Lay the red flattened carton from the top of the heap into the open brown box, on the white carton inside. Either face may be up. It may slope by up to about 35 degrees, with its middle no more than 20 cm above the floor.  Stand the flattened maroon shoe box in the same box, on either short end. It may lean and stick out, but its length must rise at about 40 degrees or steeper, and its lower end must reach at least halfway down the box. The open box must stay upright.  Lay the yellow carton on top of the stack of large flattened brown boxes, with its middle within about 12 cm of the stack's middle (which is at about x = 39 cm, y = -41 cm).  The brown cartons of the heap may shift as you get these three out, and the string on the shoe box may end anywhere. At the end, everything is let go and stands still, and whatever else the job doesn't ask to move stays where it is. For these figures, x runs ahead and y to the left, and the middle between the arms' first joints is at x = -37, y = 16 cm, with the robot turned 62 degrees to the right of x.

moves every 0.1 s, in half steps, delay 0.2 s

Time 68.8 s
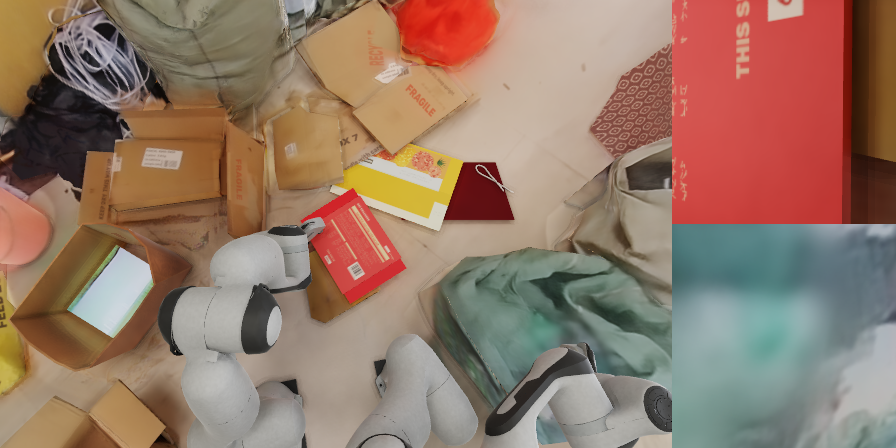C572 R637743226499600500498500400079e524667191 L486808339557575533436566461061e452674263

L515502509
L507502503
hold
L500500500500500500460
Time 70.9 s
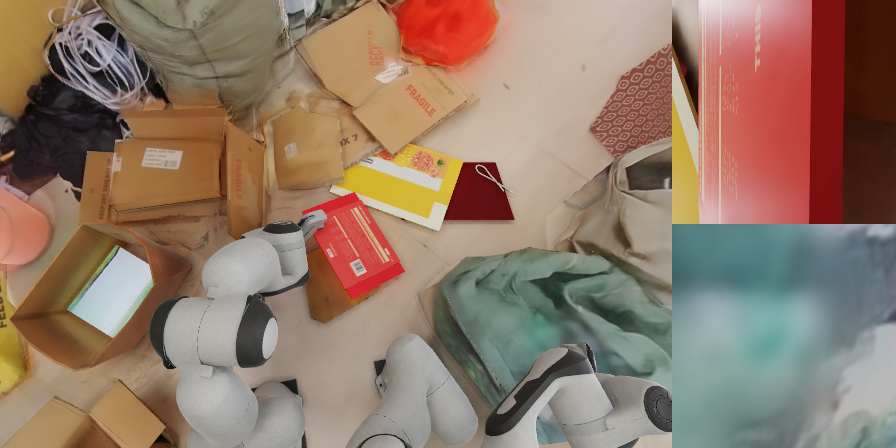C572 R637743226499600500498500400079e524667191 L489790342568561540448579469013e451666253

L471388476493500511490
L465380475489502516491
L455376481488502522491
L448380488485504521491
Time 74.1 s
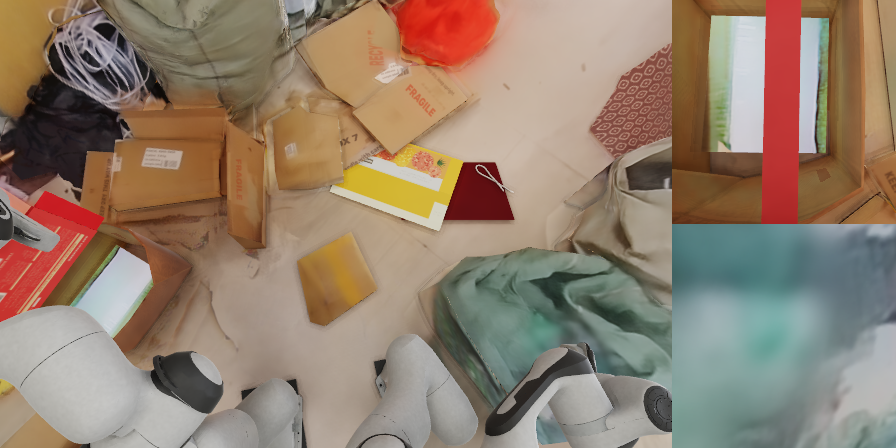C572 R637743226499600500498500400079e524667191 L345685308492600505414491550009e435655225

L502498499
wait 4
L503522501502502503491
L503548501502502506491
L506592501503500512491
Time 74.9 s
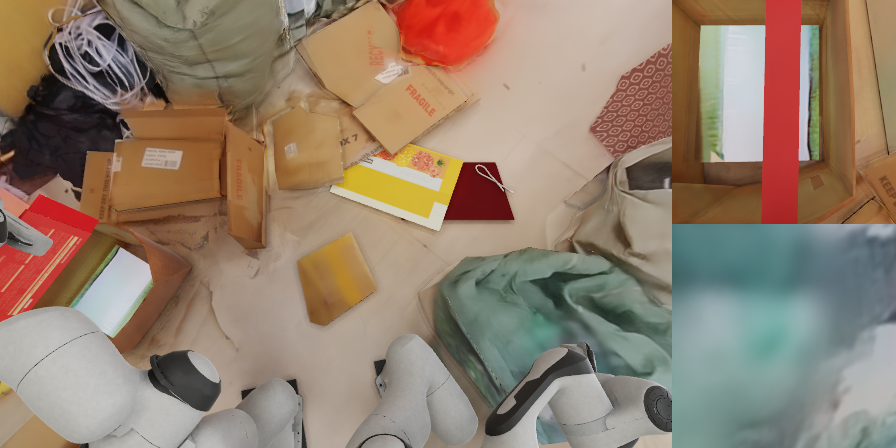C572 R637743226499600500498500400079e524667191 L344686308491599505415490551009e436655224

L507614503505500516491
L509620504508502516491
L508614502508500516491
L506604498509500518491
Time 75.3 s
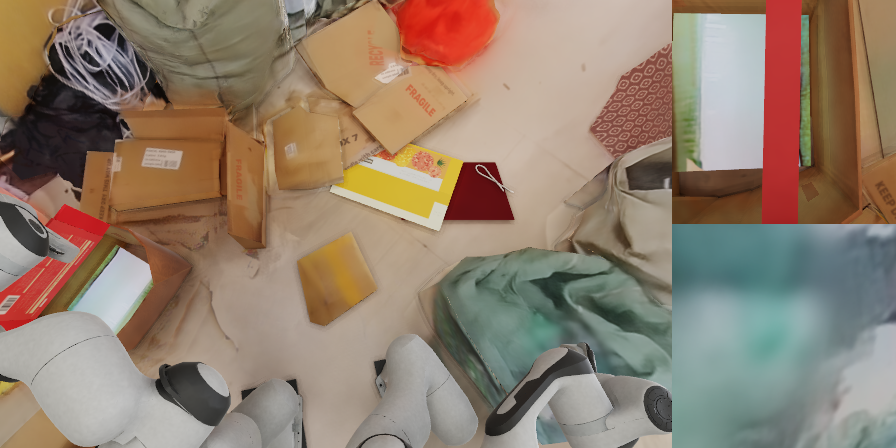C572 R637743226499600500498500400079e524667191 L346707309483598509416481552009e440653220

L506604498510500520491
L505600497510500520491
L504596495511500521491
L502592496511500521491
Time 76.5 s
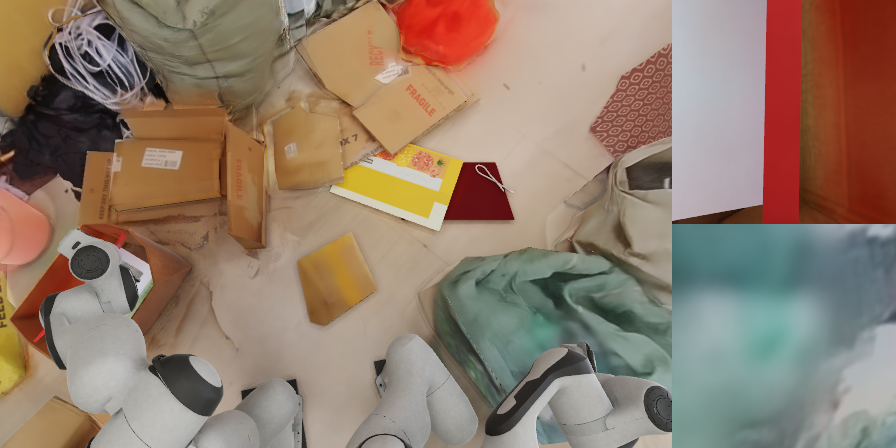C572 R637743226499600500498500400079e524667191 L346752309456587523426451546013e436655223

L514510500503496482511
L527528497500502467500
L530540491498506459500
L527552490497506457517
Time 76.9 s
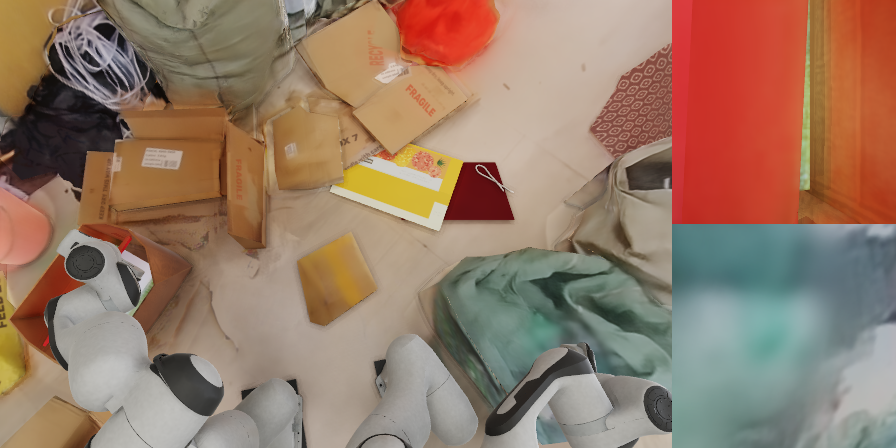C572 R637743226499600500498500400079e524667191 L349755309466591524420459544047e435655224

L518552495494504461517
L517556497495504465524
L514554496496504472512
L512548493499502479511
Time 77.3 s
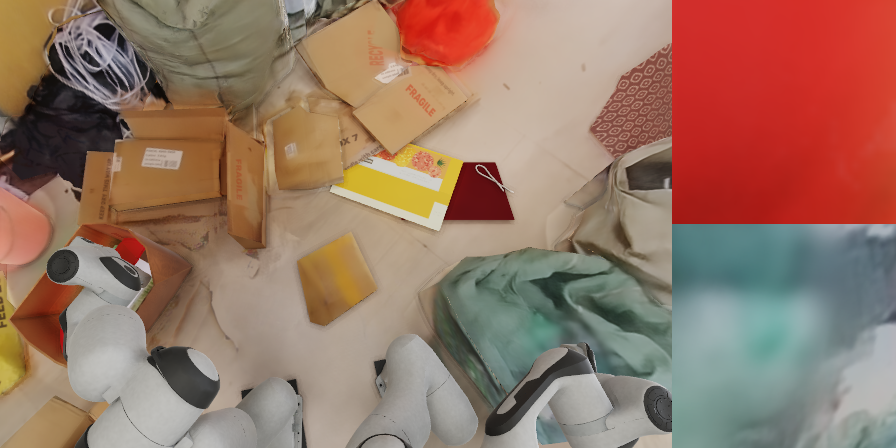C572 R637743226499600500498500400079e524667191 L355766306495598521414485548067e432657227

L515544493498500485500
L510528496499500491500
L508520497
L502508499
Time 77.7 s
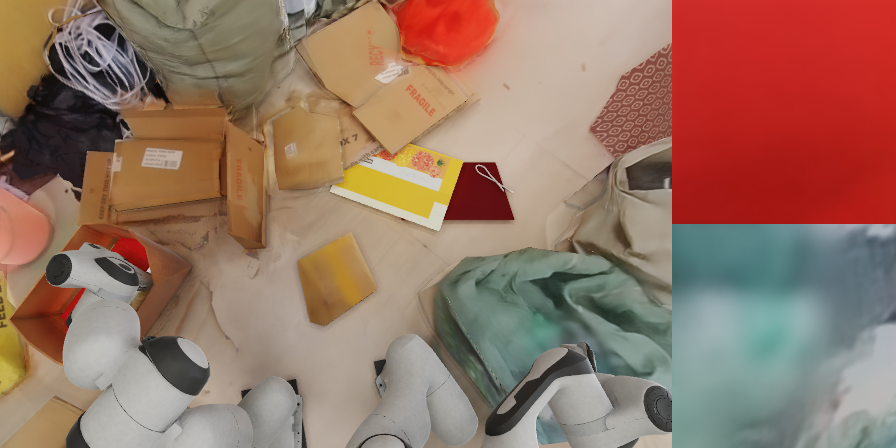C572 R637743226499600500498500400079e524667191 L357774305506598519413495549075e428659230

L502504499
hold
hold
hold
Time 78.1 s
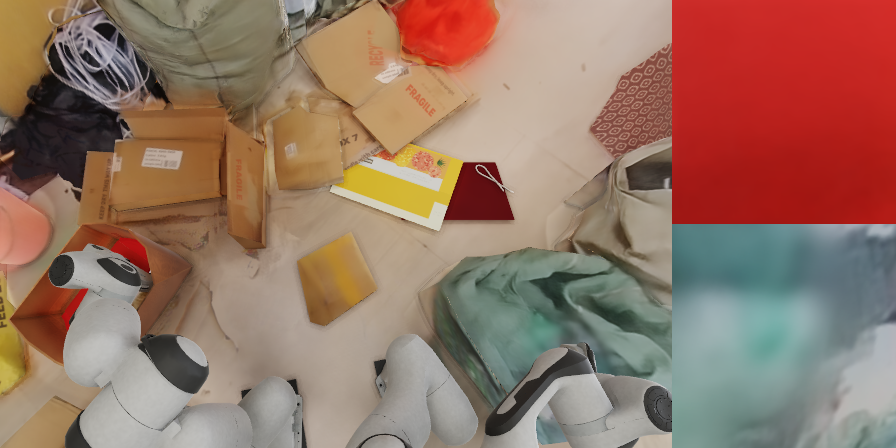C572 R637743226499600500498500400079e524667191 L358775305506598519413496549075e428659231

hold
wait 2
L498488501
L498474501
L498444501
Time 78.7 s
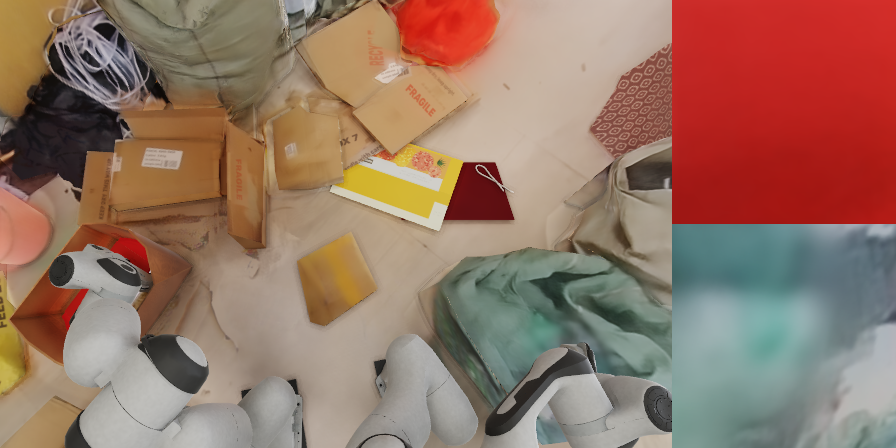C572 R637743226499600500498500400079e524667191 L358775305506598519413496549075e429659230

L499428498
L499410498
L499406498
L500390500
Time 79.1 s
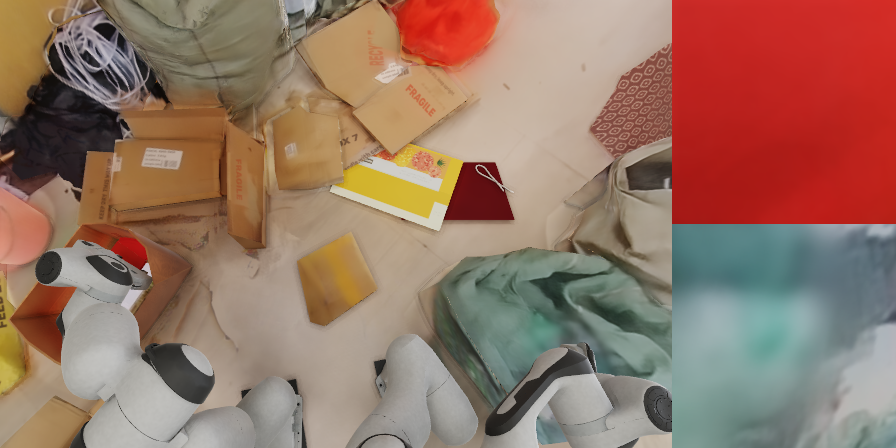C572 R637743226499600500498500400079e524667191 L357762305506598520413496549075e433656226

L502380499
L513386509499504498500
L523400518499506498500
L546432542497512499500
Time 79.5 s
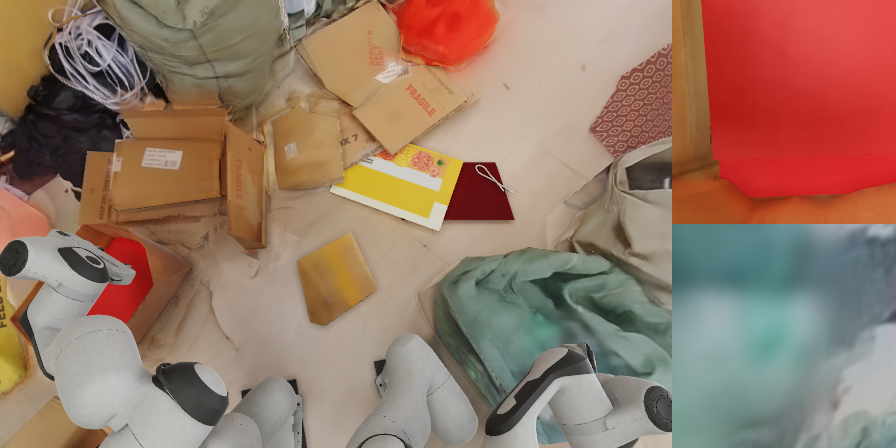C572 R637743226499600500498500400079e524667191 L358738306507598520413495550075e440653220

L560450557497518502500
L581478576497524502500
L591492584499526503500
L599502594498528501500
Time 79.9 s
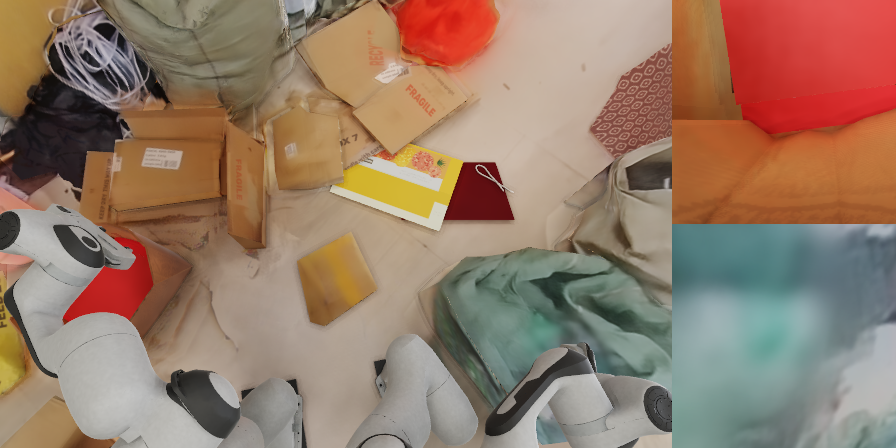C572 R637743226499600500498500400079e524667191 L370727317508598519421495561075e443653220

L596502596499530503500
L593502595498530504500
L595502594498528504500
L596504589498528504500
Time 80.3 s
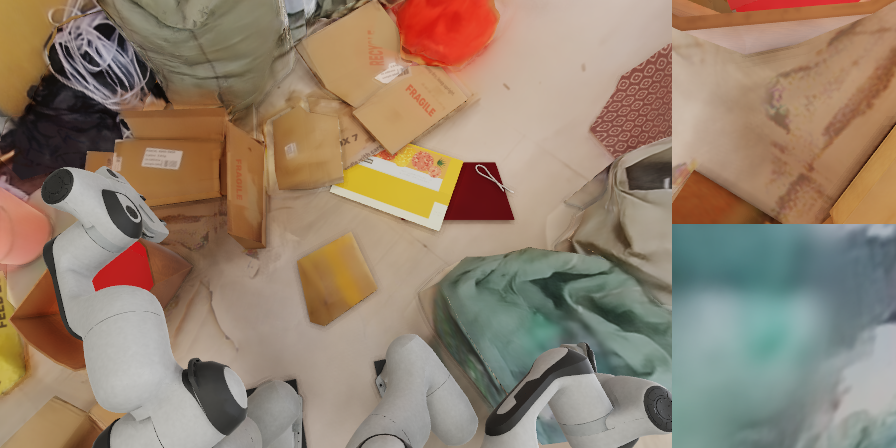C572 R637743226499600500498500400079e524667191 L391727337510598517437494577075e443654226

L597506583499528503500
L602512564501528502500
L607518551504526502500
L614528527507524503496
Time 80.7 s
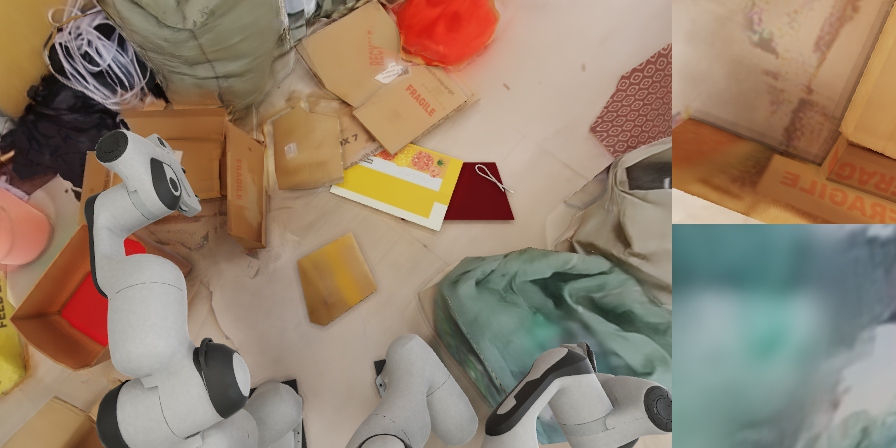C572 R637743226499600500498500400079e524667191 L413729354512598515455492589075e444656233

L619534513508524502500
L624540490512524500492
L626540479513524499500
L628544474513522499495
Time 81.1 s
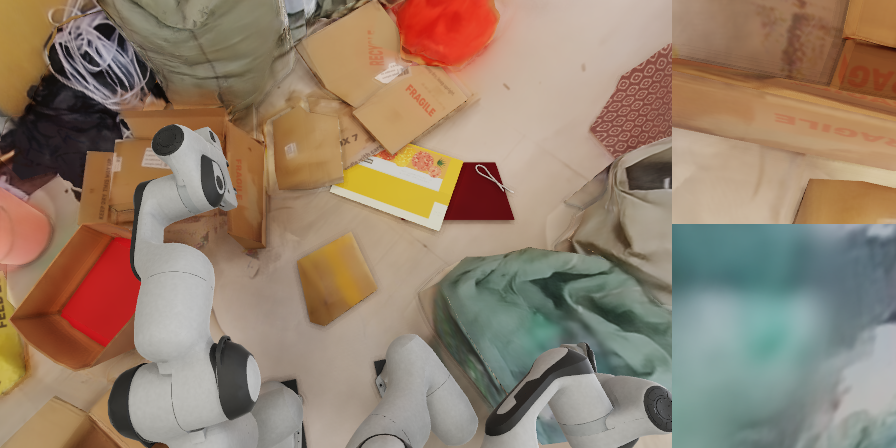C572 R637743226499600500498500400079e524667191 L438735358515597518473487595068e448656234

L628546478513522499495
L628546481513524499495
L628544478513524499500
L628542478513522499495
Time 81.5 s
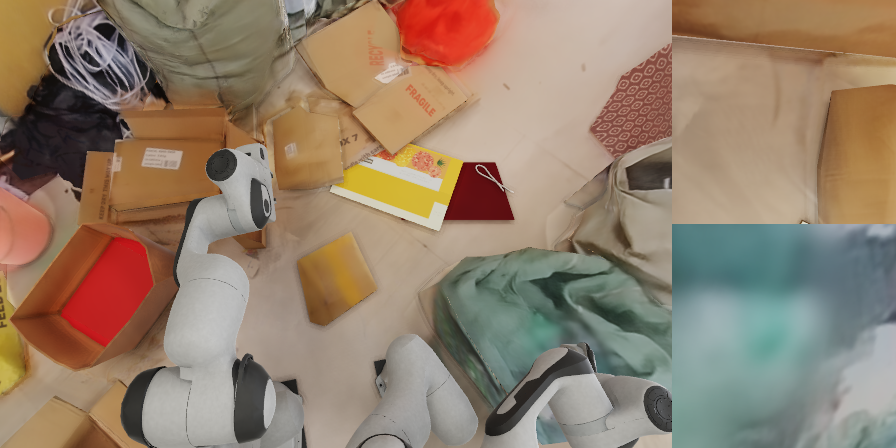C572 R637743226499600500498500400079e524667191 L465745354519595524490477597059e454655231

L626544479513522499495
L627548484513522499494
L625550488512520497500
L624550490511518498500
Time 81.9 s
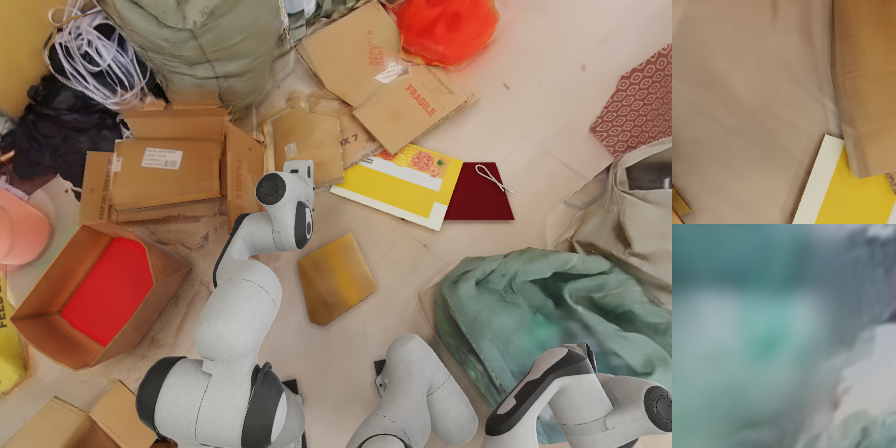C572 R637743226499600500498500400079e524667191 L489753350524593529505469595051e457655233

L622552492510516501500
L621552497510514501500
L619554501509512499500
L615556506507510500500
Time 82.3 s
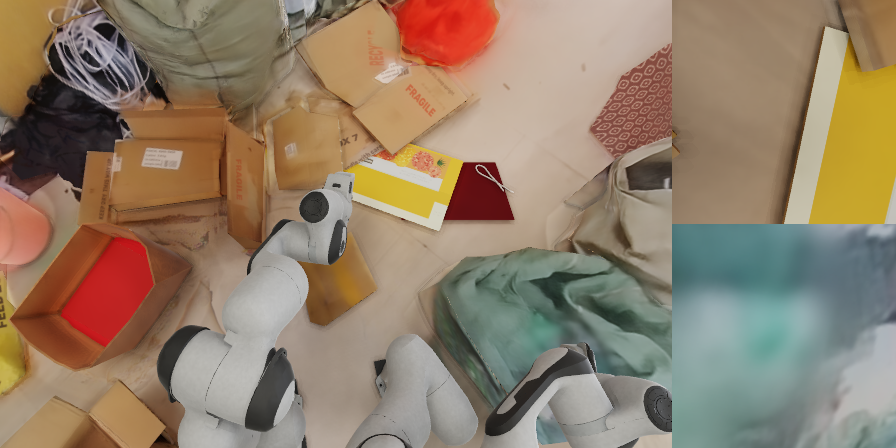C572 R637743226499600500498500400079e524667191 L516763347529590532517462591051e461660242

L615558506508508502500
L617556506510508501500
L616556507509508499500
L612558510507508500500
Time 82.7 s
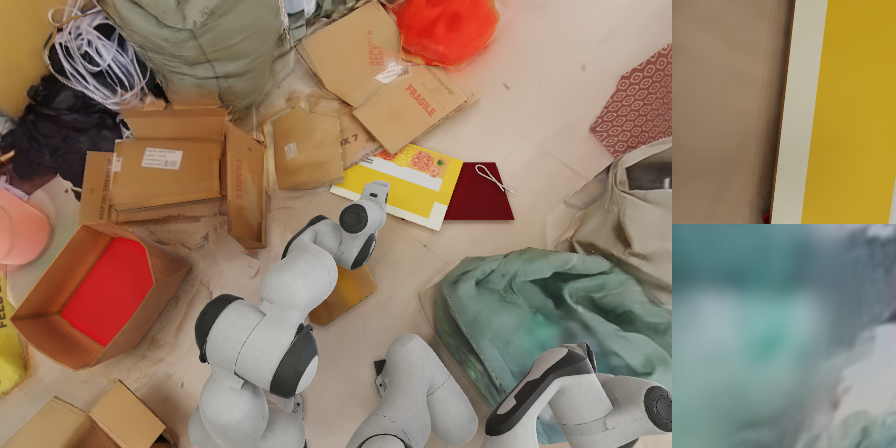C572 R637743226499600500498500400079e524667191 L543776347533587536525456586051e473670254

L614558509508508502500
L602560509508506502500
L586564512507504500500
L553570524
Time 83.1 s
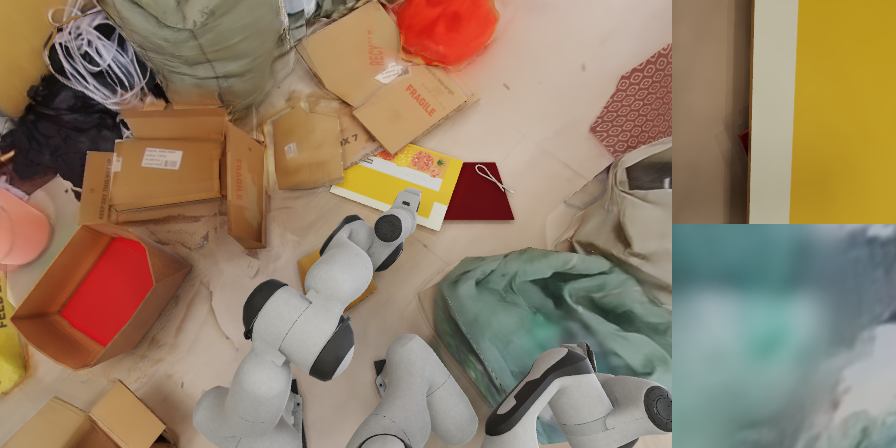C572 R637743226499600500498500400079e524667191 L567788347535585538530451582051e488682260

L536574527
L519560523
L515542516
L509516506
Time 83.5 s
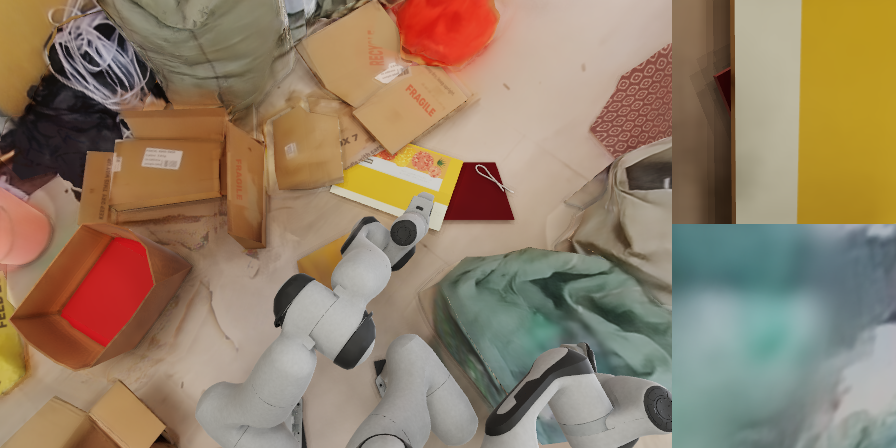C572 R637743226499600500498500400079e524667191 L574801350536585539530450581051e497694264

L504502502
hold
hold
hold
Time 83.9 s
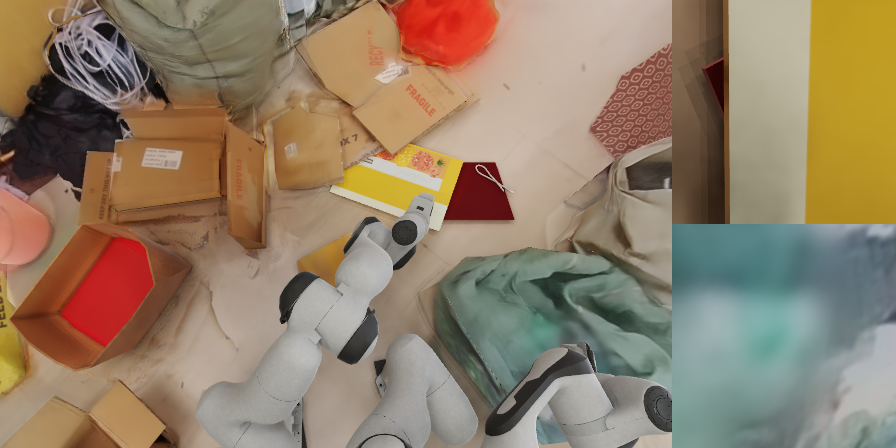C572 R637743226499600500498500400079e524667191 L576805352536585539530450581051e499699266

hold
L502506499
L503512501
L504516502
L505516504
L507516503501502502500
L507516503
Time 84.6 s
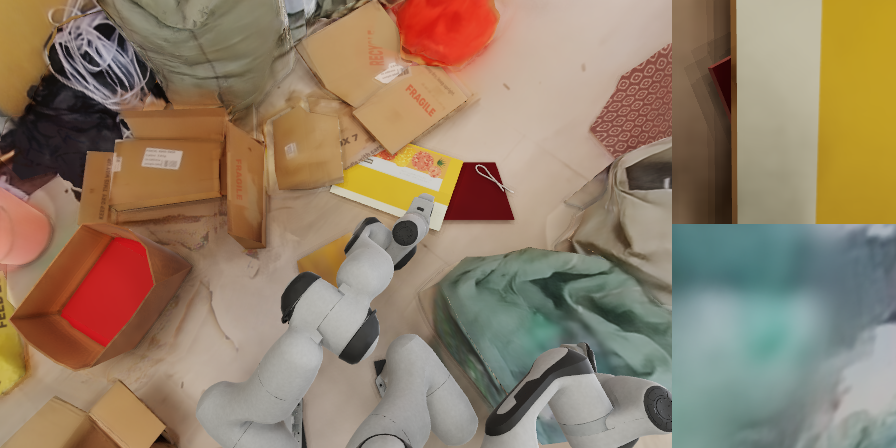C572 R637743226499600500498500400079e524667191 L576807352535585539530450581051e500700266

L507516503
L505516504
L505516504
L505512504
